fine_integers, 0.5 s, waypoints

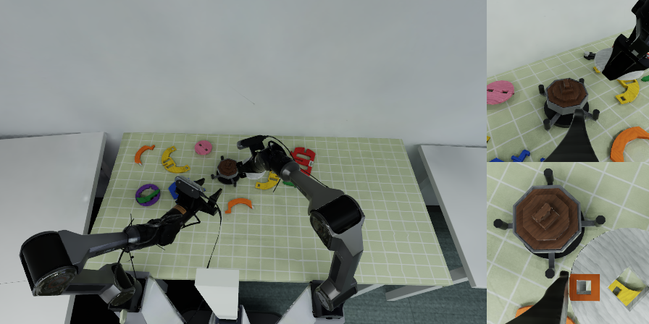R 403 -70 118, 40 18 -90, 39 -92 -1, 89. L 284 69 173, 81 -49 -34, -52 -85 -1, 61. Camera -128 -32 944, 55 0 -83, 3 -100 2
40262,-7038,11819,-29081,-5922,-6768,8931,28429,6928,17326,22620,-6399,15903,6096

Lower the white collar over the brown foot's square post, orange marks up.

43866,2138,10370,-29118,-6563,-6193,4894,28522,6956,17376,22570,-6364,15973,6028
